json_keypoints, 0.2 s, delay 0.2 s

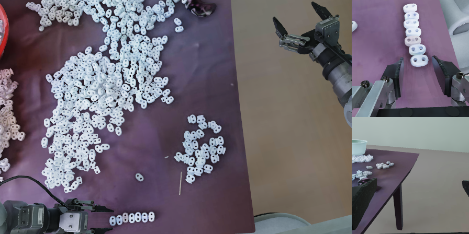R 546 -190 156, 95 18 -24, 19 -98 1, 100. L 182 333 11, -14 -67 -73, -98 21 0, 35. Camera 135 184 965, 26 -6 -96, -22 -97 0
{"right": {"points": [431.2, -210.9, 185.3, 534.5, -130.4, 155.9, 556.8, -248.7, 156.8]}, "left": {"points": [199.2, 414.2, 98.5, 155.2, 339.1, 11.4, 208.8, 327.9, 11.3]}}

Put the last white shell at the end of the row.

{"left": {"points": [201.8, 421.6, 119.2, 157.9, 346.6, 32.1, 211.8, 335.2, 32.0]}}
